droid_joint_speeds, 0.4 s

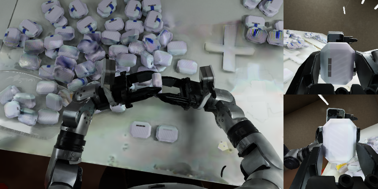R joints -30 -33 37 32 76 -10 76, 269 -42 151, 17 92 35, 92 -1 -40, 43. L joints -30 19 -15 12 -46 21 -63, 278 -31 170, 10 -97 24, -91 0 41, 43. Camera 83 15 732, 28 -2 -96, -8 -100 0

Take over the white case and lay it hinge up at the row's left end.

[-0.01, 0.01, -0.01, 0.01, 0.00, 0.02, 0.00, 0.16, 0.01, 0.00, 0.00, -0.01, 0.00, 0.00, 0.00, 1.00]
